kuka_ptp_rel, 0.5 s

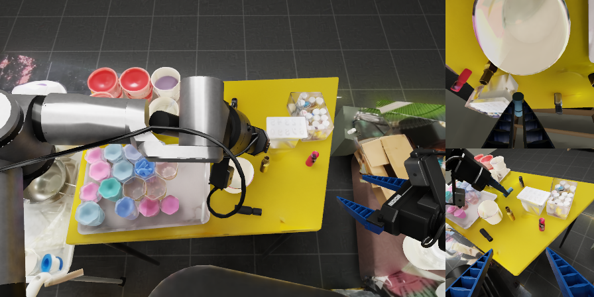R joints 7 -77 -20 -125 72 -56 70, 355 -217 158, 42 66 -62, 73 -65 -21, 78. L joints -91 48 -75 -104 -111 -62 20, 465 -3 89, 39 -28 -88, 27 95 -18, 10. Camera 137 0 716, 42 8 -91, 19 -98 0

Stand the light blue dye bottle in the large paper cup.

R: PTP_REL {A1 -47.06, A2 7.57, A3 37.72, A4 19.34, A5 -2.37, A6 -11.99, A7 22.94}
R: GRIP(50.5)
L: PTP_REL {A1 3.70, A2 11.71, A3 -1.33, A4 -15.53, A5 -10.98, A6 14.15, A7 17.18}
L: GRIP(3.1)
